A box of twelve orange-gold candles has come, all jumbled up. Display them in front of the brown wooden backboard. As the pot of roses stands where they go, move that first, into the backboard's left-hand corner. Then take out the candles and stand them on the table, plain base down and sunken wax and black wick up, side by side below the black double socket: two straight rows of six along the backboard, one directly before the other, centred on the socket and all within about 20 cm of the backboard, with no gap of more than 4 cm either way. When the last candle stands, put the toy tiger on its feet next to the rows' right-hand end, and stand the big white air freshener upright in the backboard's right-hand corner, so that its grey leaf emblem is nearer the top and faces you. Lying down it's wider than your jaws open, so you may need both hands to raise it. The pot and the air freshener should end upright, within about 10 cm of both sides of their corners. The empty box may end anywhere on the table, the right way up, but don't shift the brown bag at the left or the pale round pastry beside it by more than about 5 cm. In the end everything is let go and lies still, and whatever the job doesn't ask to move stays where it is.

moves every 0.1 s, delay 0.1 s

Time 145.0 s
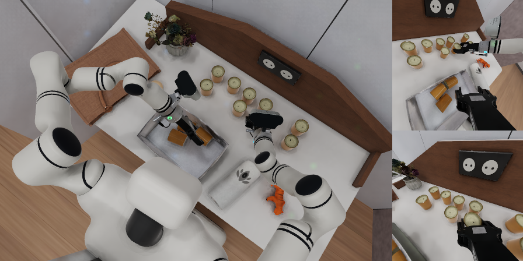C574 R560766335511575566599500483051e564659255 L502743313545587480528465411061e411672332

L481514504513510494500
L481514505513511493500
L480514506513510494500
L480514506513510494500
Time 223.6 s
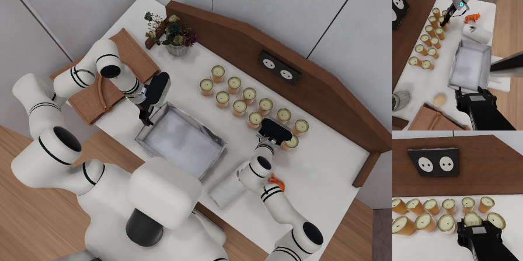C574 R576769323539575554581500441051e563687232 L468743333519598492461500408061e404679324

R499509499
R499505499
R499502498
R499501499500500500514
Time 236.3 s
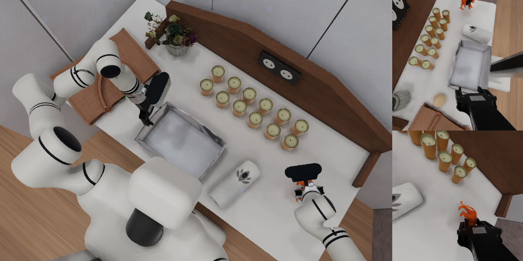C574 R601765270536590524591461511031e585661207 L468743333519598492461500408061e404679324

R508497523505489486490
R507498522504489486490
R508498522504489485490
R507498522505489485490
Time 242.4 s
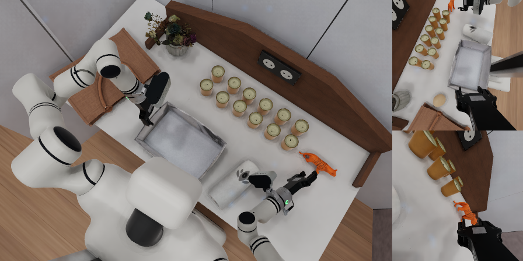C574 R602766281579540546552416484045e555698204 L468743333519598492461500408061e405679324

R492500496508515510500 L510501494498493500460
R490501496508514510500 L520502488496485500460
R491502496508514511500 L526502483496484499460
R491501496508515511500 L526502483496484499470
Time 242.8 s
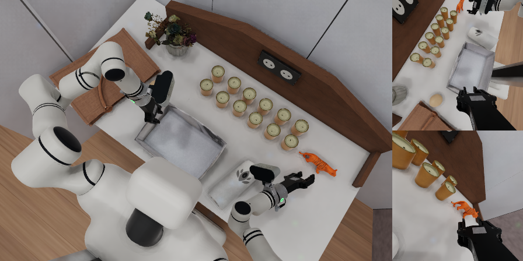C574 R600766279581547534558427463045e551700207 L473744329521597492479496402018e409682324

R490500496508515510500e495502512 L525501484495484500482
R489501497508514510500e497501513 L524501485495483500500
R494499501505508506500 L515500490498491499500
R495499500504507505500 L513500491498493499500
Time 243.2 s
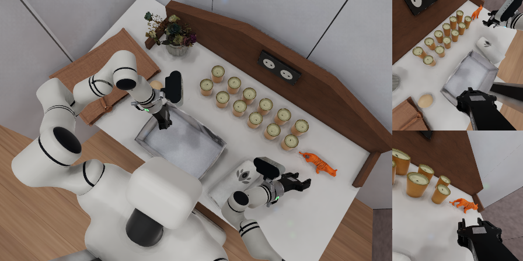C574 R597766277581554524557439446045e548701210 L482744324523597491500491400000e416687323

R494500498505509506500 L513501491497489500500
R493500499505509506500 L514500490497490500500
R495500500503505504500e506497508 L509500494499495500500
R496499500503504503500e509496508 L508500495499496499500
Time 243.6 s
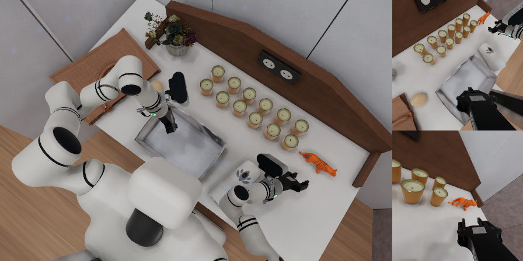C574 R594766276579558519555446436045e547702212 L486745321524597491513487402000e419689322

R500497500502504503500 L507500495498494500500
R500498499502505503500 L507500494498494500500
R498499499503505503500 L507500495499495500500
R496500499503504503500 L507500495499495500500
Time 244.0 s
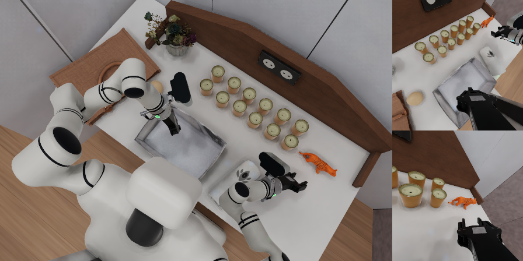C574 R593766276577561516553452430045e549701214 L488745319525597491523485404000e422690321

R496500499502504503500e506497507 L508500495499495499500
R498501498501504502500e508495508 L505500496
R502497502 L502500497
R503498501 Le500497503
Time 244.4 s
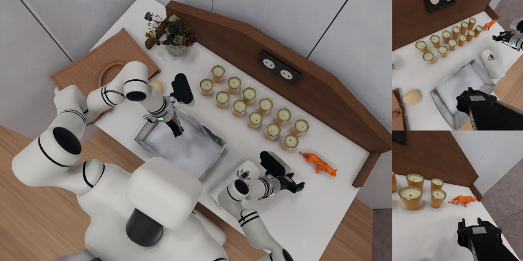C574 R592766276576563514551455427045e550700216 L490745318526596491527484405000e423691320

R502499500 Le499497503
R502500499
hold
hold
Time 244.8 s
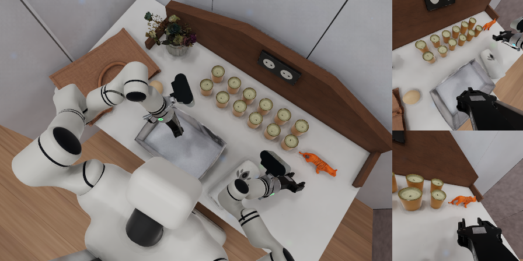C574 R592766276576563514551455427045e550700216 L490745318526596491527484405000e423691321

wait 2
R496500498504506504460 L508500495498492500500
R491500496507512509460 L516500490496484500500
R487500496508514510468 L521500486495483500500
R485501497508514510487e501498508 L521500486495483499500
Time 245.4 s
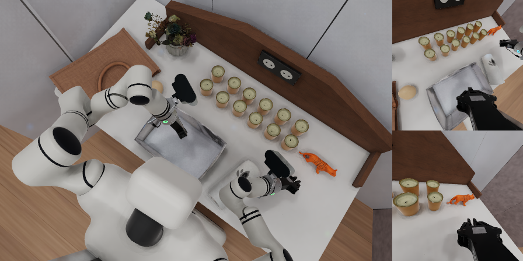C574 R591766274573568510545463418006e549700217 L494745316527596492542481411000e427693319

R483502497508514511500e503497509 L520501487495483499500
R487498499507514510500 L520501486495483500500
R487498497508515510500 L520501486495483500500e515502497
R483500498508514510500 L520502486496483499500e512501499
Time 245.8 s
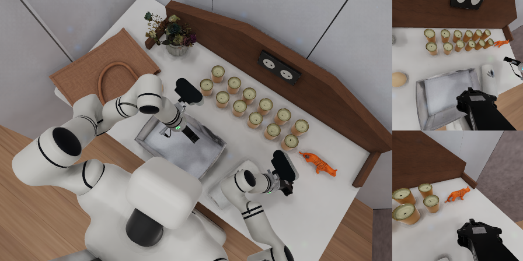C574 R584766273563578503528482406000e549700219 L503745309529595493566474430000e435696314

R483502497508514510500e504497504 L518503490496483499500
R483502497508514510500e508496503 L519503489496483499500
R487498498507513509500 L519504488495482500500
R487498498508514509500 L518504487495483500500e513500498
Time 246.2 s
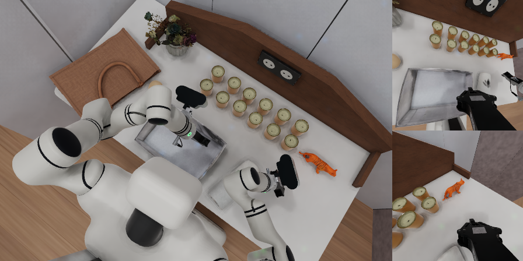C574 R578766272552586501508496400000e549700219 L511746306532595496582470452000e440697312

R483501497508514510500 L518505488495482500500e511498501
R481502496508514511500e505498496 L518506491496483499500
R481502496508515511500e509497496 L518508490496483499500
R488499497507514509500 L517509488495483499500e512502492
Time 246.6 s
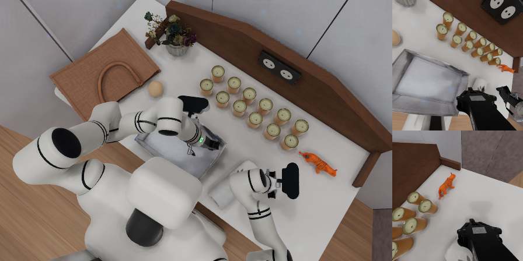C574 R570767271539592503486508401000e549701217 L518748302533594498592467478000e445698309

R488499498508514509500 L517510489495482500500e511499496
R484501497508514510500 L517510493496483500500
R483503497508514511500e504500488 L517512492496483499500
R483503498508514511500e507498487 L516514491495483499500
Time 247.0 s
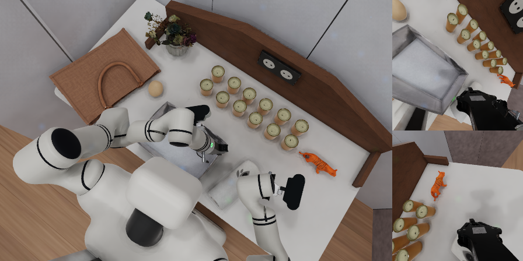C574 R564767270526596507464517408000e548701213 L525753299535594501594465506000e450699305

R490501498508514509500 L515516491495482500500e509498498
R490502498508515509500 L515517493495482500500e510495505
R489504498508515510500 L515519496496484499500
R488504499509514511500e501499480 L513521499496483500500
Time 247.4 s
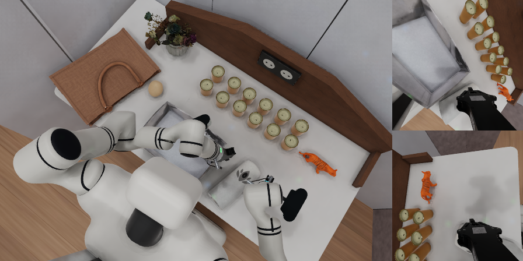C574 R560768270516598515443521420000e548701207 L531760296535594503588466533000e453698304

R491504500508514510500e505497479 L512522498496483500500e510494506
R498504498506511507500 L510519498497486499500
R499503499505509505500 L507515501498490500500
R499505499503506504500 L505513500498494500500e507495505
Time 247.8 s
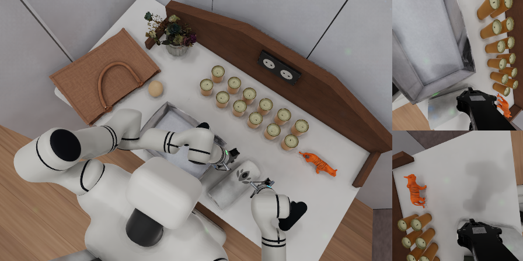C574 R558770270508597522430521432000e547701201 L535767295534594506579468552000e456697304

R500506501502503502500e506497494 L505511499499497500500
R499506502501502502500e509496496 L502510503
R503505501501501501500 L502508501500498500500
R503504502501502500500 L503507500e506492510
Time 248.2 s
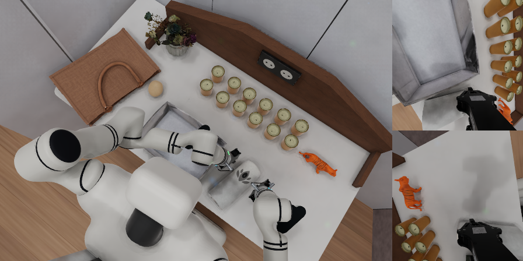C574 R557772271506597524426521436000e548701199 L536771295534594506576468556000e458696305

R501505501501502501500 L502508499499498500500e508489513
R499505502e505498497 L503507505501498500500
R499504501501501501500e506497498 L502505503
R502501500 L501503500
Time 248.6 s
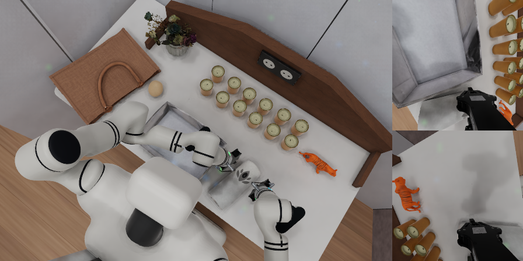C574 R557774271505596526424521439000e549700198 L537774296534594507574469559000e460693308

Le504495506
Le503495506
L500499502
hold
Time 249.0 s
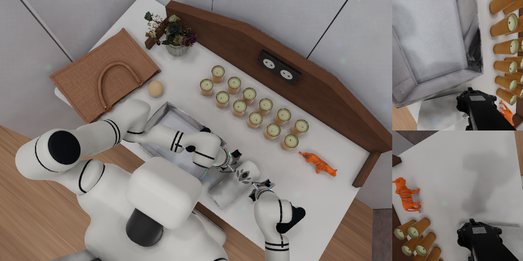C574 R557774271505596526424521439000e549700198 L538774295534594506574469559000e461692309

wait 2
R499505503 L502505501
R499510506 L505510501
R498512507 L506513499
R497512506 L505513498e511492503
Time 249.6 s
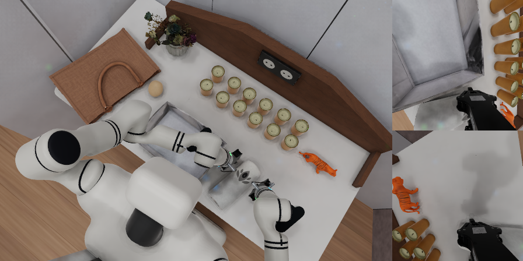C574 R557777272506596526424521439000e549700198 L539777296534594507574469559000e462692309

R498511504e505498503 L503511498499499500500e511489506
R498509504e507497503 L503507502
R503505502 L502505502
R502503501 L501504499
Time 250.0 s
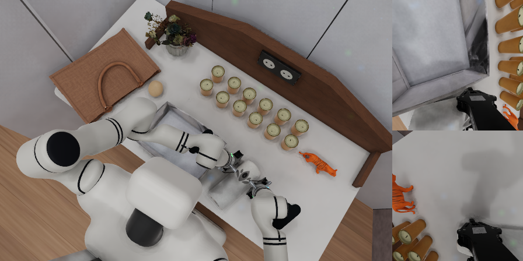C574 R556781274505596526424521439000e550700199 L540780295534594507573469560000e465689309

R499501503 L502502496e509491503
R496499505 L504500494e512489504
R493498508 L507498496
R492499509501499501500e506498507 L507499494
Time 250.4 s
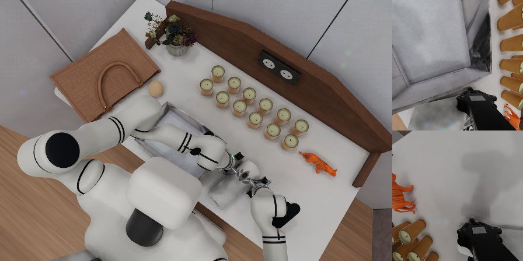C574 R556781275506596526424521439000e550700200 L541781294534594507574469560000e467687310

R492499509502498502500e507497505 L507499490499501499500
R492497511503498502500 L509498487497502498500e507493502
R491496513503499502500 L510497485496502497500e508491504
R489496514504499502500 L512495484496502496500
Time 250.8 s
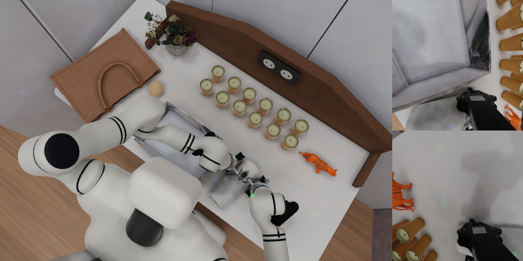C574 R555781275505597525424520438000e552699201 L541781294533594507574470560000e469686310

R489496514504499502500 L511495484497502496500
R489496513504499503500e503499503 L511495484497502497500
R489493513504499503500e506497503 L511493483496502497500
R489490513504498502500 L510490483496502497500
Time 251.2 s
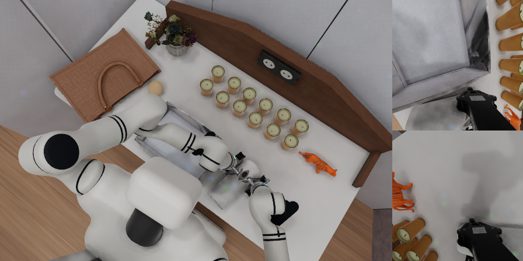C574 R555781275505597526423520439000e552699202 L542781294533594507574469560000e470684310

R490486514504498502500 L510486484496502497500
R490484514504498502500 L511484484496502497500e507487507
R491482515504499503500 L512482485497502496500e509485508
R492481515504499503500 L513481486497503496500
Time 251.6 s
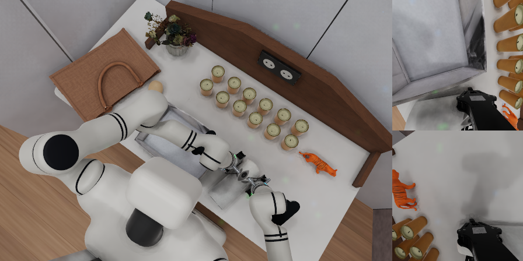C574 R555778276505597525424520439000e554698202 L542778294533594507573470561000e471682312

R491486515504498502500 L512486485497503497500
R490492514504498502500 L510492484496502497500
R489494513504498502500 L510495483496502497500
R489495513504498502500 L510495483496502497500
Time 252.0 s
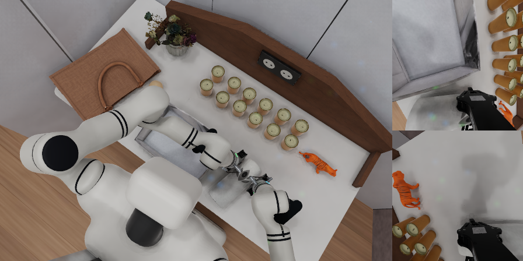C574 R556775276505597525424520439000e555698203 L542775295533594507574469560000e473679314

R489495513504499502500 L510495483496502497500
R489495513504499503500 L510495483496502496500
R489495513504498503500 L510495483496502496500
R489495513504498503500 L510496483496502497500
